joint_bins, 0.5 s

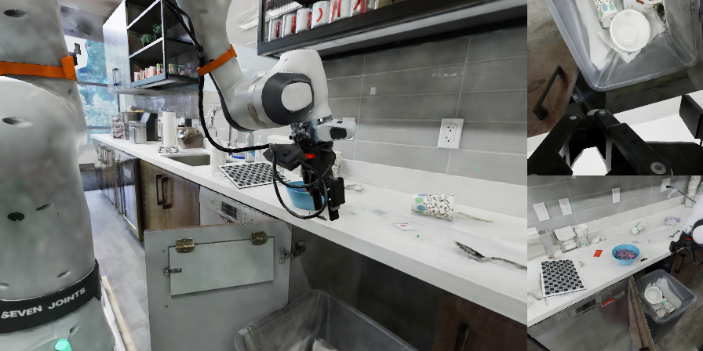R joints -13 -4 3 -148 -8 160 18, 497 -90 85, 24 -10 -97, 38 93 0, 64. Camera 14 -430 290, 63 74 -21, 77 -64 3

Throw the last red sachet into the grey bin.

128 128 128 128 128 128 128 185
